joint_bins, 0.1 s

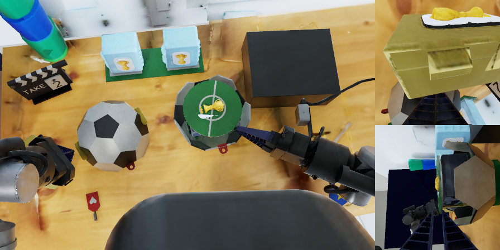R joints -13 -54 47 -77 4 -55 38, 325 -128 136, 47 88 -6, -3 -6 -100, 17. L joints 7 21 8 -123 31 87 -39, 300 289 56, 32 -9 -94, 78 59 21, 0. Camera 139 2 888, 26 -1 -97, -4 -100 0

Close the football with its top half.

124 122 128 118 135 134 127 45 128 128 128 128 128 128 128 0
